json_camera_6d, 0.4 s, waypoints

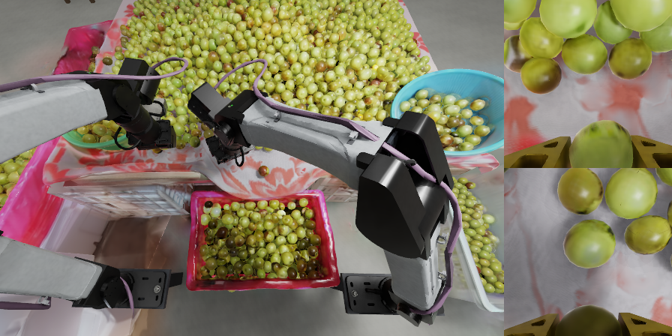R -66 -44 575, -19 15 97, 89 -39 23, 30. L -242 -65 568, -3 23 97, 100 -8 5, 28. Camera 940, -2 -42 -91
{"right": {"position": [-0.066, -0.044, 0.575], "rotation": [-0.416, -0.907, 0.061, 0.890, -0.393, 0.232], "gripper": 0.030}, "left": {"position": [-0.242, -0.065, 0.568], "rotation": [-0.091, -0.971, 0.222, 0.995, -0.081, 0.054], "gripper": 0.028}}

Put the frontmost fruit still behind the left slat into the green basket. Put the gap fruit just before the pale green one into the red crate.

{"right": {"position": [-0.021, 0.034, 0.549], "rotation": [-0.377, -0.926, 0.020, 0.911, -0.366, 0.191], "gripper": 0.026}, "left": {"position": [-0.306, -0.159, 0.541], "rotation": [-0.119, -0.988, 0.098, 0.992, -0.115, 0.049], "gripper": 0.025}}
